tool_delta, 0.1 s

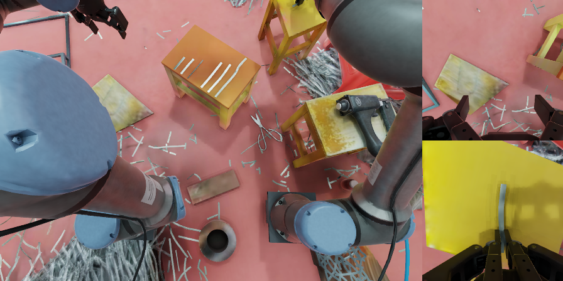R 315 641 680, 0 100 -1, 54 -1 -84, 7. L -326 569 482, 0 100 0, 98 0 -20, 87. Camera 940, -2 97 23, 100 2 0

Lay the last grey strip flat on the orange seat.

R500499494500500500499 L500500500500500500501
